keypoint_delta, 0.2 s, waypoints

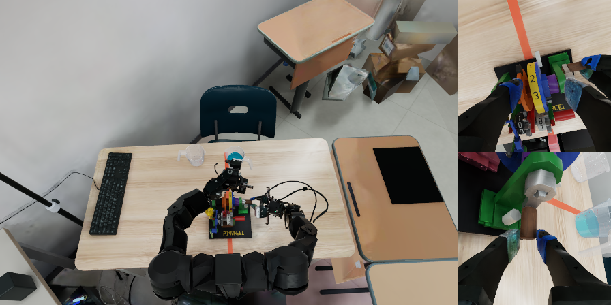R 82 1186 425, -79 47 39, 0 -64 77, 17. L 1 1082 453, 6 98 20, 97 -1 -22, 45. Camera 1242, -1 87 50, 100 2 0

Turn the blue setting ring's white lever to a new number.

R500492511500490513500508491 L500500500505500499496500501
